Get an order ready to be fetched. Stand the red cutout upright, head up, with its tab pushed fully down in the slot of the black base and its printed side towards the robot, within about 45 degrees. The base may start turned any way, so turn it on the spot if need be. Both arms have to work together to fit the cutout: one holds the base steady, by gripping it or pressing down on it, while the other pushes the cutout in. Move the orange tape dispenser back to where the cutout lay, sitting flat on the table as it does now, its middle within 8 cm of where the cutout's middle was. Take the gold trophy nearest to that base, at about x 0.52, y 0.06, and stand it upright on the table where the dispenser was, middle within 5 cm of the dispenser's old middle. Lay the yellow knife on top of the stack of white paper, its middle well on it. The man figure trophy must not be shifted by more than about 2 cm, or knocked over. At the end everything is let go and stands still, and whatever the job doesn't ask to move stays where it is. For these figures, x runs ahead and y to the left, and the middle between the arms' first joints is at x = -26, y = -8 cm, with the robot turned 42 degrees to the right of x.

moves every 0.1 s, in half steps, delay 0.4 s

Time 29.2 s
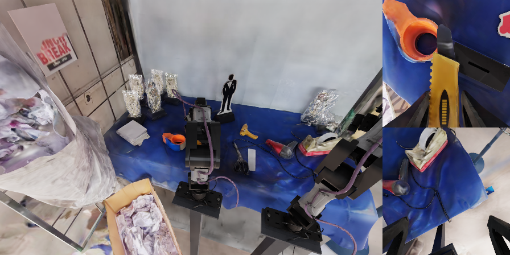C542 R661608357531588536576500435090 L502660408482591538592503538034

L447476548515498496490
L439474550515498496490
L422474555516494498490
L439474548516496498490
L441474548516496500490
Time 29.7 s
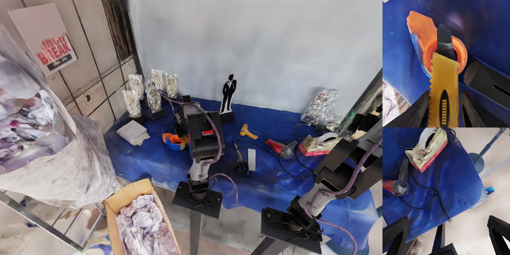C542 R661608357531588536576500435090 L491660413481591536590502543034

L437474549516494500490
L422474553516492500490
L434474548516494500490
L434476548515494500490
L433478548515494500490
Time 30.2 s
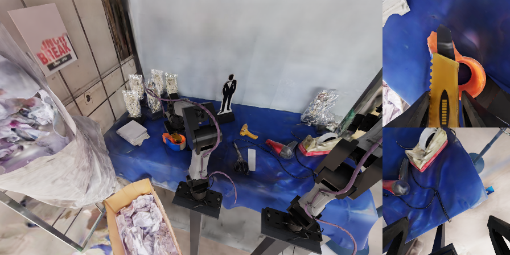C542 R661608357531588536576500435090 L477660418479591535587501549034

L419480552515490500490
L433480542515492500490
L433480542515492500490
L429482543515492500490
L416486547515490500490
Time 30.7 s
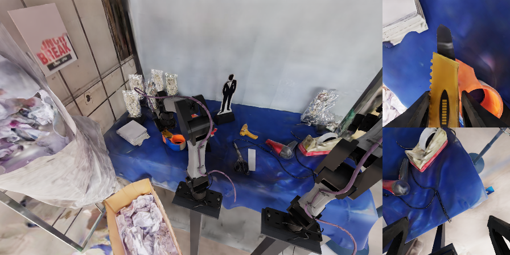C542 R661608357531588536576500435090 L463661424477591534583501556034

L432486538513492501490
L432486538513492501490
L428484541513490501490
L415486545513488501490
L431490534510490499490
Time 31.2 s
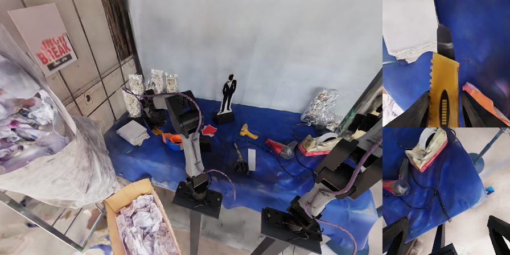C542 R661608357531588536576500435090 L449662430474591533578500562034

L433492529510490499490
L431492530510488497490
L419492537510486499490
L431490530510488499490
L434496525510488497490
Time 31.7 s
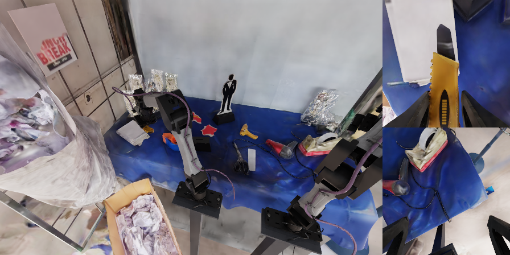C542 R661608357531588536576500435090 L435664436471590532574500567034

L432500523507486496490
L423504530510484497490
L445502520508486498490
L467514507507490496490
L480518504505492496490
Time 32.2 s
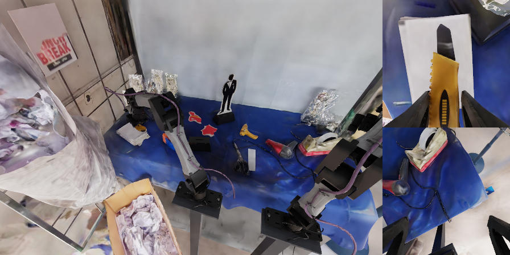C542 R661608357531588536576500435090 L422666442469590531570500571034

L477520508508494500490
L476520509509494502490
L472512512511494503490
L476502509511494503490
L479504508511494501490
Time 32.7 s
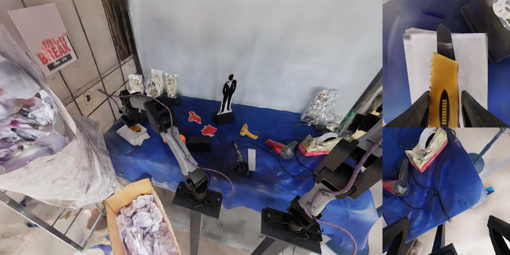C542 R661608357531588536576500435090 L416672443469591529567499574034

L483506507511494501490
L485510506509494502490
L487516504509496502490
L487518504508496500490
L487514504508496500490
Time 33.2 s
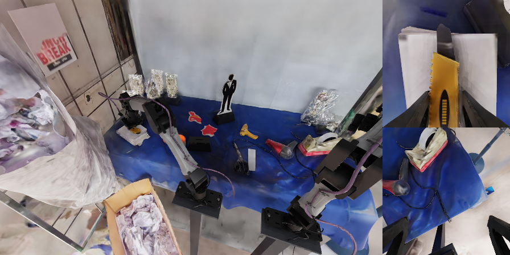C542 R661608357531588536576500435090 L414675444468590530566499575034

L488512503508496500490
L488512503508496500490
L488512501506496500490
L490512501506496500490
L490512501506496500490
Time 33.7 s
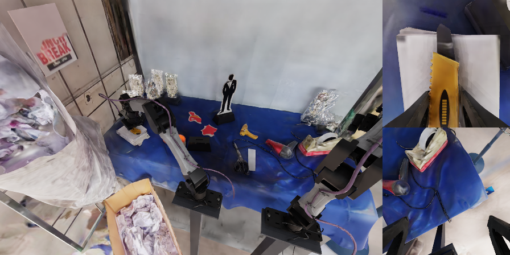C542 R661608357531588536576500435090 L414676445468590530566499575034

L490510501506496500490
L490510501506496500490
L490512501506496500490
L490512501506496500518
L490510501506496500518
L490510501506496500517
L498512509507498496500
L500512506507498496500
L500512508507498496500
L502496508507498496500
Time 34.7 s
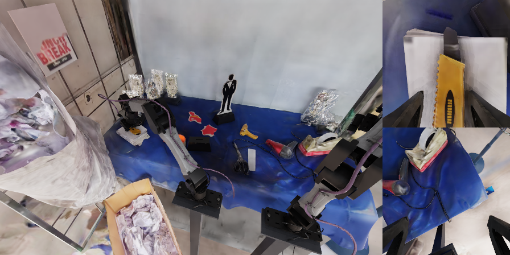C542 R661608357531588536576500435090 L412676443466589530565500576050

L504482507507498496500
L512444505507500496500
L520410505507500496500
L546394510508504498509
L573388517511508501509
L596406525511510501505
L603426527511512501500
L597450527511510501500
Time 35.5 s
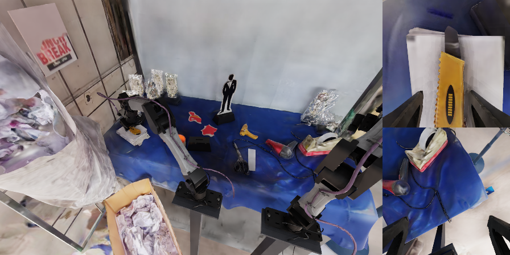C542 R661608357531588536576500435090 L413672443468590528565500576055

L563466516509504502500
L557466517512504505500
L558458523514504506500
L574452525516506506500
L558448529517504508500
